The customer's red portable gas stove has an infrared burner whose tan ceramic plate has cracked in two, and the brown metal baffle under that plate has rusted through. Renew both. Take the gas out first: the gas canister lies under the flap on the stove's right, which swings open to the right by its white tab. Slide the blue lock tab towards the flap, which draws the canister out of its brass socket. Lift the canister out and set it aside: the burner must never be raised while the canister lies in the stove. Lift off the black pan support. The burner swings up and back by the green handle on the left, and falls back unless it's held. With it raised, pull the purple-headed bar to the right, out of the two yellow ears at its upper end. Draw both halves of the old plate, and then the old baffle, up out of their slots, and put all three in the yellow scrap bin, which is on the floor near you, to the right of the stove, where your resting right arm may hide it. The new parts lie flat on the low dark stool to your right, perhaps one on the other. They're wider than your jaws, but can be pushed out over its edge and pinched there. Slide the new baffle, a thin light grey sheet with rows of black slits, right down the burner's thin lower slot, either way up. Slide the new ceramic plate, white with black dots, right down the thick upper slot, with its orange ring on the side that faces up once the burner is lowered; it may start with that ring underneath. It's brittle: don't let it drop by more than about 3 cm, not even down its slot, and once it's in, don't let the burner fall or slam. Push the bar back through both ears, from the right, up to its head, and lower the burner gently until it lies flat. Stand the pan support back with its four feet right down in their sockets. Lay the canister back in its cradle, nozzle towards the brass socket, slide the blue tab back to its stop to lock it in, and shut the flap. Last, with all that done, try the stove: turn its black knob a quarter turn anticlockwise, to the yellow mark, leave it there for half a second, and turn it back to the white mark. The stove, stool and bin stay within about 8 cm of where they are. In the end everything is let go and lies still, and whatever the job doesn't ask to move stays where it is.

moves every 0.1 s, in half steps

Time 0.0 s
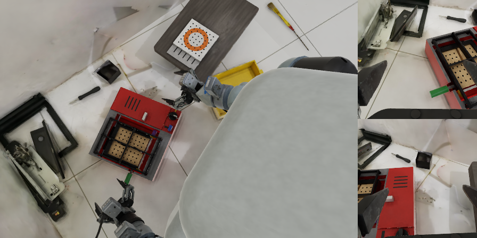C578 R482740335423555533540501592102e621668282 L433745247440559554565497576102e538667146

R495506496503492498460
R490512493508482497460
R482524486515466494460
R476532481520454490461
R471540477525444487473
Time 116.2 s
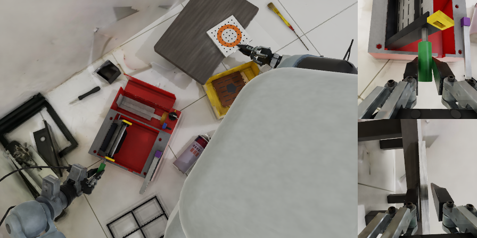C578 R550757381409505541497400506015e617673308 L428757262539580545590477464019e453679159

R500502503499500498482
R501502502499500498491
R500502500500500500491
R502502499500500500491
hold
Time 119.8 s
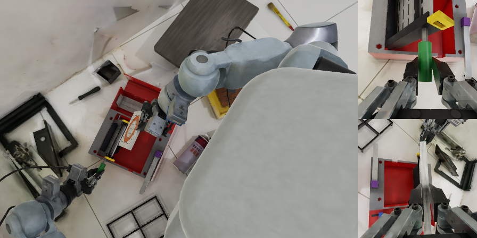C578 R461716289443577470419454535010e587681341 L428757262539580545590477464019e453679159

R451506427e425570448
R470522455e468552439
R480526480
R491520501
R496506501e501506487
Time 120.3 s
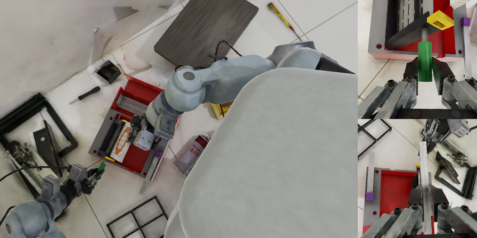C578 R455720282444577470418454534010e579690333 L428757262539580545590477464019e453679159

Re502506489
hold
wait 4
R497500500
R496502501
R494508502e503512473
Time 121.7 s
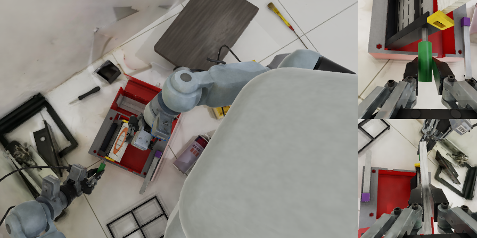C578 R453723282443576470419453534010e579693327 L428757262539580545590477464019e453679159

R494514502e503510473
R494516502
R495516506
R494516505
R492514503
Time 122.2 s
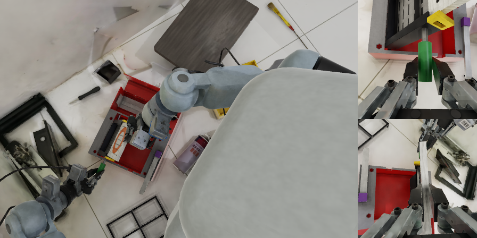C578 R451726283443577470419453534010e579694324 L428757262539580545590477464019e453679159

R494514502
R494514502e500506483
R494516502e500508480
R497510502
R498504501
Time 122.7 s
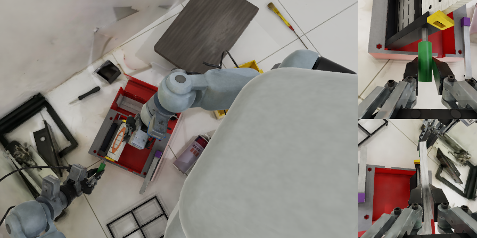C578 R450729283443576469419453535010e579695321 L428757262539580545590477464019e453679159

hold
hold
R492518503
R483534507
R477550509
R474556512
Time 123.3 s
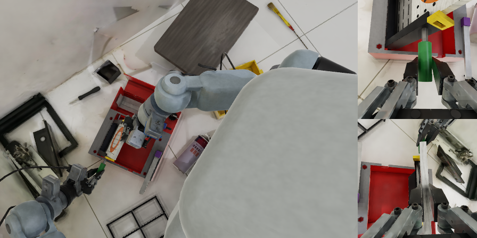C578 R446736285443576469419453535010e577696320 L428757262539580545590477464019e453679159

R472560513
R472560513
R475556511
R477552509
R483538507
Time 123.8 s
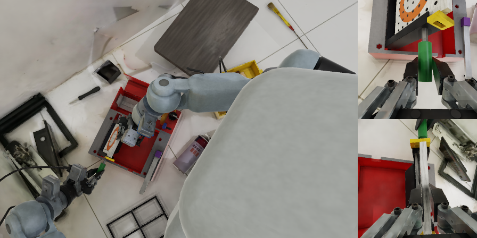C578 R440749288443576470419453535010e573698318 L428757262539580545590477464019e453679159

R488526504
R491518501
R492516503
R496510501499500498514
R497506500499500498511
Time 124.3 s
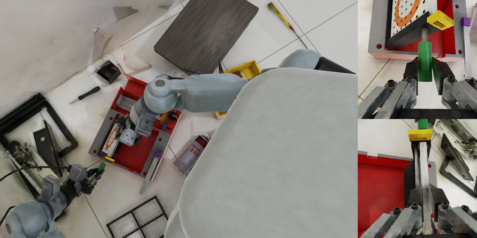C578 R438753288444577469418454535015e571698318 L428757262539580545590477464019e453679159

R499502498498500501509
hold
hold
hold
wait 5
R509484499
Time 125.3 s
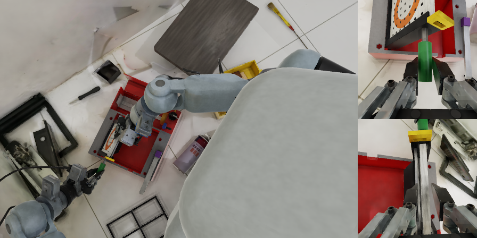C578 R439753288443576469419454535020e573698318 L428757262539580545590477464019e453679159

R516466495
R543466481500500500521
R565474470500500500521
R589522462495500496515
R596558462491498494500
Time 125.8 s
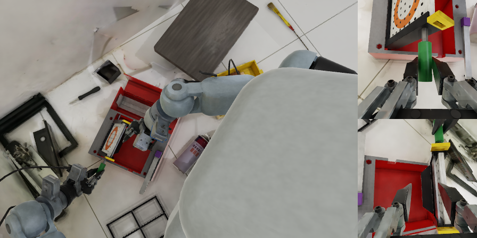C578 R452751283444576467418455536040e583695318 L428757262539580545590477464019e453679159

R596570479475496483500
R582560497462494476500
R562548524463496473500
R556544526462494471500
R545536524466496478500
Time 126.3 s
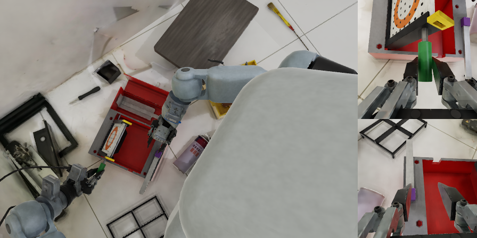C578 R471763281462570439410486540040e588691321 L428757262539580545590477464019e453679159

R538534524471496481500
R529526516479496485500
R518520514487498489500
R508510507494500495500
R501504504e495496514
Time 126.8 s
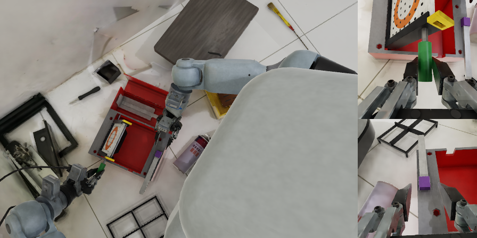C578 R477768283469564429408500540040e585692324 L428757262539580545590477464019e453679159

Re498496514
hold
hold
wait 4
R497520492
R494540485
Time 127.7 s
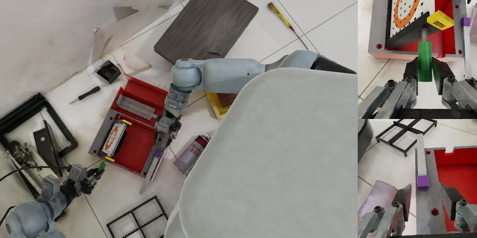C578 R476770283469564429408500540040e584692325 L428757262539580545590477464019e453679159

R492546476
R491542474
R491536477
R492530479
R495518486500500500460
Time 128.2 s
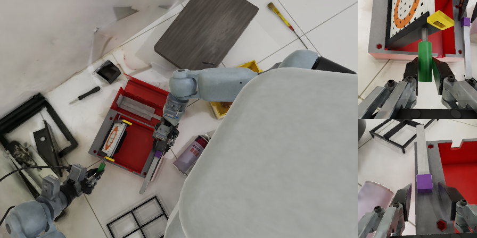C578 R474779278470564429408500540035e580695321 L428757262539580545590477464019e453679159

R497506492500500500460
R499500498500500500472
R499500498500498500479
R499500498500498500479
R499500498500500500479
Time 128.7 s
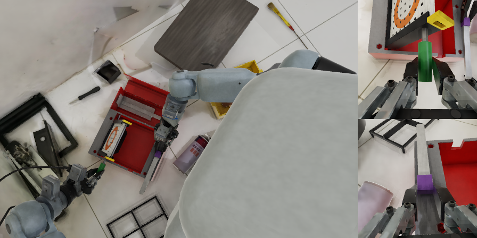C578 R474779278470564429408501540022e579695321 L428757262539580545590477464019e453679159

hold
hold
R500478497
R500454497
R502426530503500508490
R503412562505500514490
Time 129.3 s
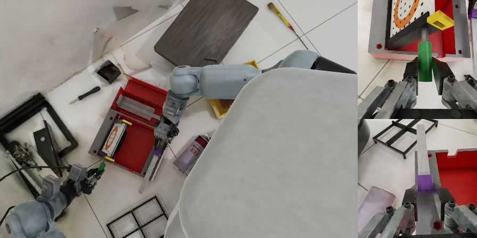C578 R474772279469564430408499540022e582693322 L428757262539580545590477464019e453679159

R511426606511500522490
R512444628513498528490
R516460644514500527490
R514460644513502525490
R516462644513502525490
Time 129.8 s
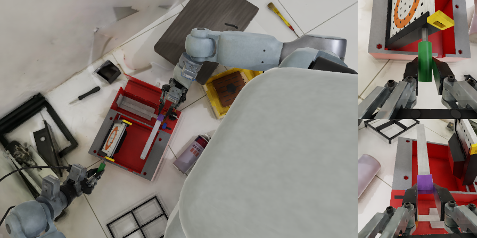C578 R477756313454562436411473538022e593682335 L428757262539580545590477464019e453679159

R516462644513502525490
R514468631512502523490e517458540
R509472617510502520490e507466537
R491482586507500512490
R468488565506502508490
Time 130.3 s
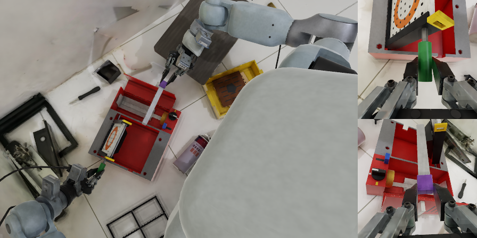C578 R478749340443558442418456536022e594675343 L428757262539580545590477464019e453679159

R451494541
R446500527
R449500518
R456500515
R476500508
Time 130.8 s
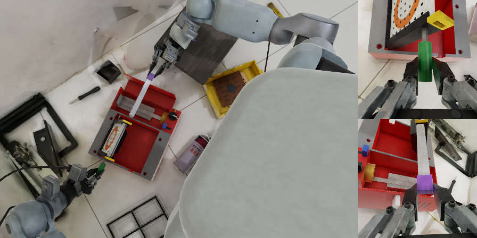C578 R468749346442558443418454535022e585679345 L428757262539580545590477464019e453679159

R491500504
hold
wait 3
R498496494
R497494490
R497496485
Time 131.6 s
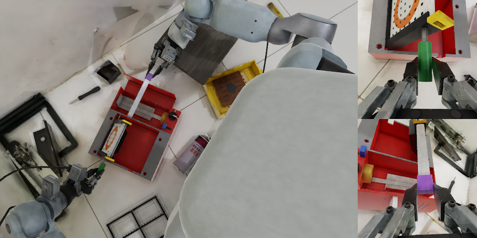C578 R466748345442558442418454535022e584679345 L428757262539580545590477464019e453679159

R497498485
R495500484
R494500485
R494500485
R495500484
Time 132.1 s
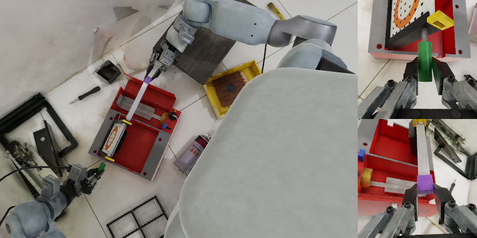C578 R465748342442558443418454535022e584680344 L428757262539580545590477464019e453679159

R498500487
R495502486
R493502488
R493502483e500498503
R496500491e502494506
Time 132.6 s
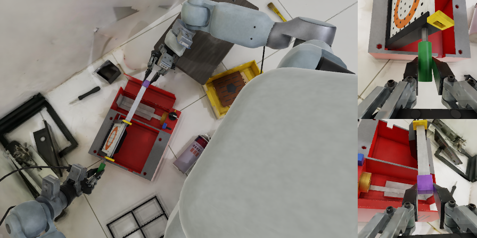C578 R464749339442558442418454536022e584680344 L428757262539580545590477464019e453679159

hold
hold
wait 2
R490502483498500501490
R481504464
R473506443497498502490
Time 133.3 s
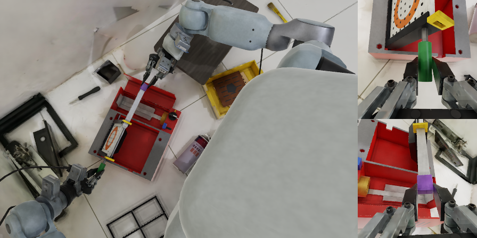C578 R461749335442558442419454536022e584682343 L428757262539580545590477464019e453679159

R470506435495496504490
R469506431495496504490
R469504434
R469502431496498501490
R471502430494498502490
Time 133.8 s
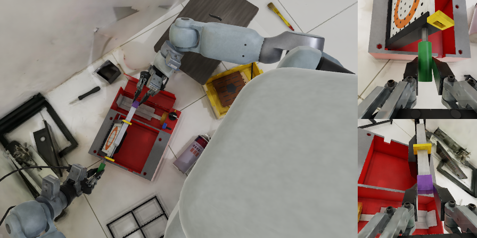C578 R454751319443555439419454536022e580687338 L428757262539580545590477464019e453679159

R476502443e489510491
R481500457e492506496
R492500479
R496498491
hold
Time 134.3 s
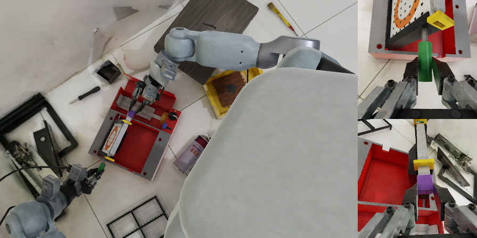C578 R451751312443554438419454536022e579688336 L428757262539580545590477464019e453679159

hold
R499500498
R499500498
R497500492
R495500486
R495498484
R495500484
R495500484
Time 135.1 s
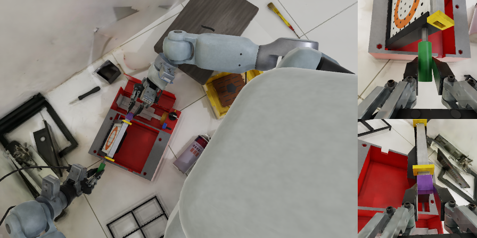C578 R449751309442554438419454536022e578689335 L428757262539580545590477464019e453679159

R495500484
R495500484
R495500484
R497500485
R500500500500500500490
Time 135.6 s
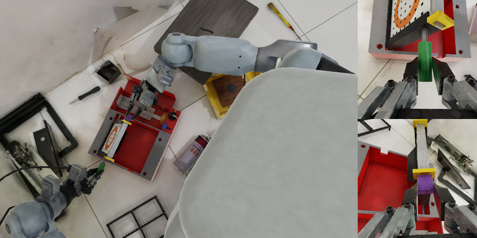C578 R448751307442554439419454535022e578690334 L428757262539580545590477464019e453679159

hold
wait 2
R500500497500500500519
R499500496500500500519
R500500497500500500517
R500502500500500500506 Le492490493
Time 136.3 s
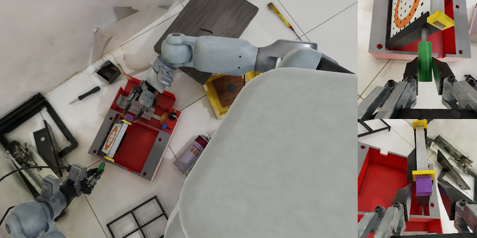C578 R448751307442554439419453535040e579689335 L428757262539580545590477464019e454678158

R512488513 L506506495504500509490e506484474
R526474526 L514512492507502520490
R563460536500504493540 L527520486511504529490
R591454533499508486540 L530524483513504535490
R613488489497514472540 L535528480513500535490
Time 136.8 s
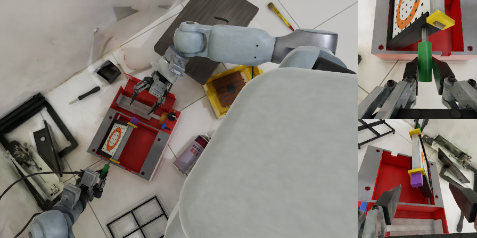C578 R461743313443557441418460540076e590681337 L431760261521582553592502462020e462674148

R620524444494518465521 L539530479513500535490
R629540413489520461509 L537534480513500535490
R629540418490522460500 L536534481512500533490
R629540418490522460500 L533536484514500532490
R626540418490522460500 L533538484514500532490
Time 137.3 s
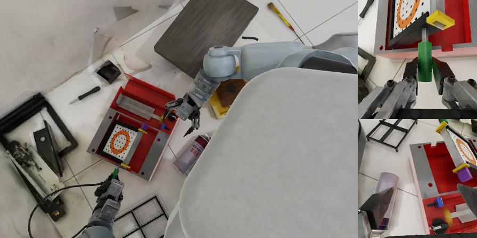C578 R491753295454571446420493559090e610670330 L437769258494577564586537464020e476670137

R624546422490520460500 L531544485514500532490
R616552425490520463500 L529546486514500532490
R575572450494512475500 L527548486514498532490
R540588473496504488500e493522480 L523548488514498532490
R513576498 L520542490511498525490
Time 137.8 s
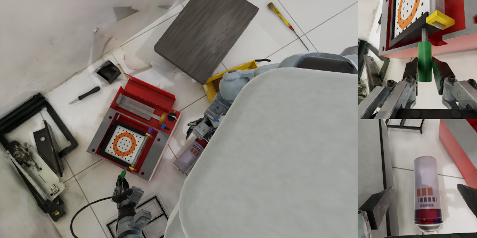C578 R509769282464576447427512567090e617667322 L441778256471562573569566471020e489673137

R510556500 L516538491507500517490
R503528500 L514530492504500512490
R503512500 L512524493504500509490
R501504502 L511520495503500508490
L511518495502500506490
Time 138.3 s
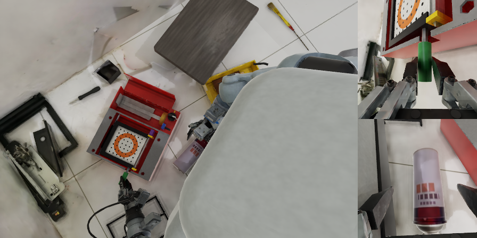C578 R510774282464577447427513568090e615670321 L442783256464554576561576476020e493677140

L511516495
L509514496500500503490
L509514496501500504490
L509514496
L509512496501500502490
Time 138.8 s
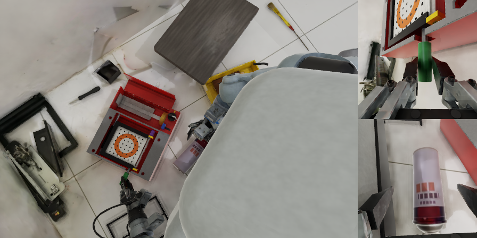C578 R510774282464577447427513568090e615670321 L442785256462551577558578477020e494678141

L508512497502500503490
L508510497
L508506497
L508506497
L508506497
L508506497
L508506497
L508506497
L508506497
L508504497
L506504498
L506504498499500498521
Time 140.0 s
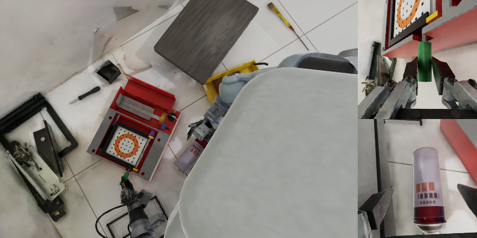C578 R510774282464577447427513568090e615670321 L442785256460549578556580478020e495679142

L506504498499500498521
L506504498499502498519
L507502500499502498507
hold
hold
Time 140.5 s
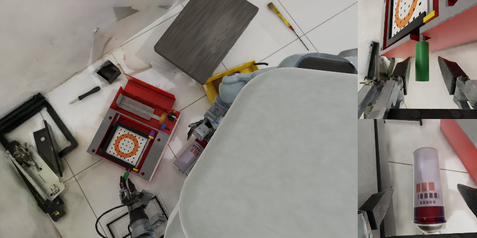C578 R510774282464577447427513568090e615670321 L442786255461550577557579477040e495678141

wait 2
L506484488
L512470476
L524454448501492492500
L534444428503484483500
L539468414505472466500
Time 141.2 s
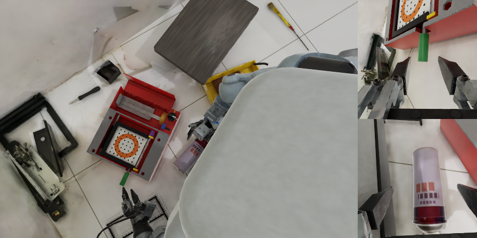C578 R510774282464577447427513568090e615670321 L447778243459553574566573484040e497668132

L537492411507460455500
L535506410506456451500
L535506410508458450500
L531504410508458450500
L530506406506458451500
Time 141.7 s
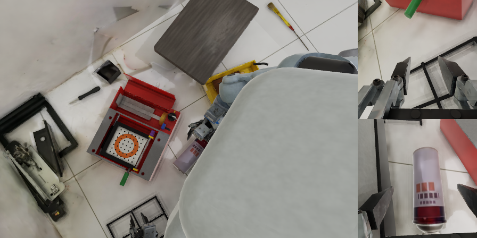C578 R510774282464577447427513568090e615670321 L455779223459566563590540516040e503655125

L531506413506460454500
L529506417505462456500
L520504433504468465500
L517504443503474470500
L510502460503482480500
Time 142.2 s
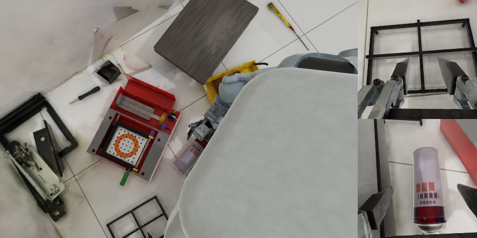C578 R510774282464577447427513568090e615670321 L463781203468578554588503548040e504644121

L504500472501488487500
L501500487501494494500
L498498497
hold
hold
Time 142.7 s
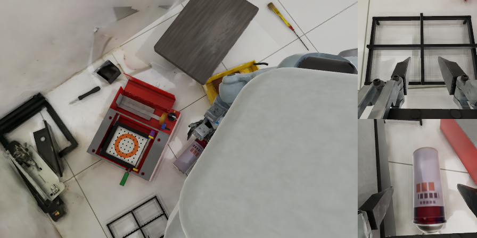C578 R510774282464577447427513568090e615670321 L463781201469579553586499551040e504643120

hold
L495522506
L491544511
L487558519
L485560521
L485548521
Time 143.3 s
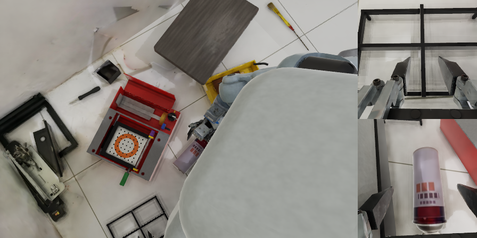C578 R510774282464577447427513568090e615670321 L461792204469579554586499551040e506653124

L484536519
L489518513500500500461
L495506506500500500461
L498502501500500500471
L498502501500500500490
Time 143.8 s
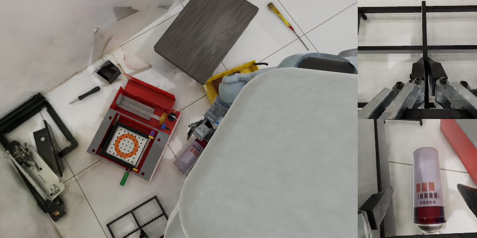C578 R510774282464577447427513568090e615670321 L460795206469579553586499551006e506657126

L498502501500500500495
L498502501500500500495
L498480501500500500495
L498460501
L498418504
L498388507
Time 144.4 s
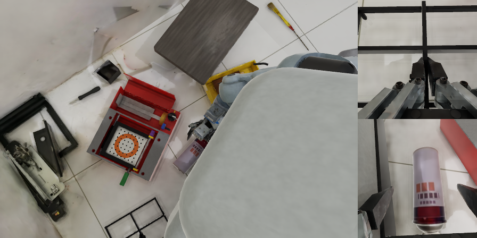C578 R510774282464577447427513568090e615670321 L460788205469579552586499551006e505650123

L494380542501512502495
L490386577503522500493
L476426619506534501492
L472468637504544502494
L459486647504546502495
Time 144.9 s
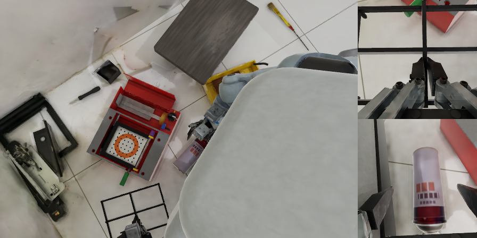C578 R510774282464577447427513568090e615670321 L457769226485580558596499527006e490645122

L455488649504544502495
L454490647505544504495
L456492646505546504495
L455494645502546503495
L453492646502544503495
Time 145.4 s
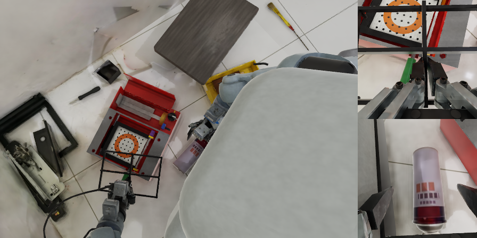C578 R510774282464577447427513568090e615670321 L450769260510579560599499485006e473669138

L456492636504540502495
L459494624504536502495
L467504594502528503495
L473508572501520502495
L486522535500510500495
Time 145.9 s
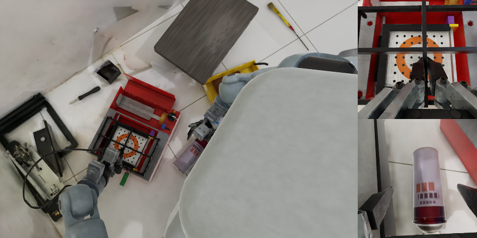C578 R510774282464577447427513568090e615670321 L443770283525578557592500461006e458682160

L492526516
L498520501
L500506503
L499498506
L499498506
L499496506
L499496506
L499496506
L499496506
L499496506
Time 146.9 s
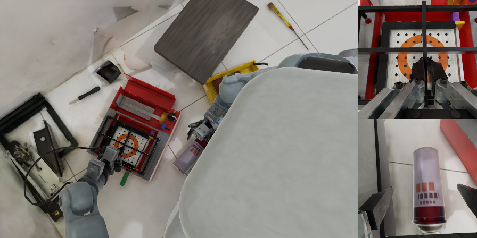C578 R510774282464577447427513568090e615670321 L443773283525578557592500460006e458684163

L500498503
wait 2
L501500502497500502495
L501502502492500503495
L501506504
L500510503
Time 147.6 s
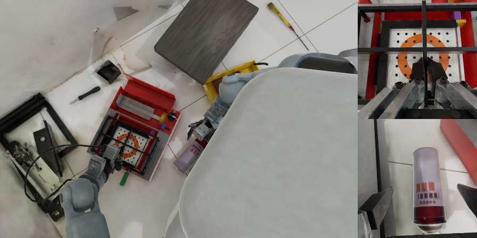C578 R510774282464577447427513568090e615670321 L443774284524581554592500460006e457684164

L500514500
L500516500
L501516502
L500516500
L500500500
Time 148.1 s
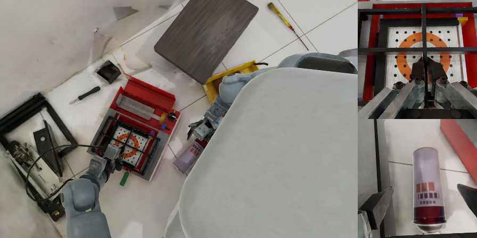C578 R510774282464577447427513568090e615670321 L443776284524580554592500460006e457685164

L500500500
hold
hold
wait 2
R498520497 L500498500500500500535
R494540492 L500500500500500500535
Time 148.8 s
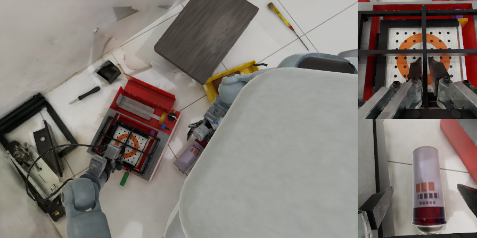C578 R510776282464577447427513567090e614671320 L443775284524580554592500460020e458684163

R492558489500502500500 L496482491500500500528
R490568490 L491462481500500500511
R494562492 L487454462504482502500
R496552495 L489458451508462501500
R498542497 L501476440510452500500
